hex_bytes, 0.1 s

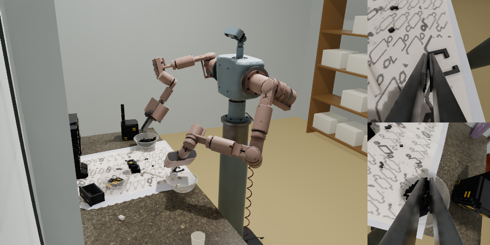R -239 728 1895, -55 80 -25, -64 -21 74, 7. L -51 833 1586, -24 71 66, 94 0 34, 3. Camera 855, 0 34 94, 100 0 0

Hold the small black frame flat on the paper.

83B76E80284F8037D6FDC800800800800800800F89
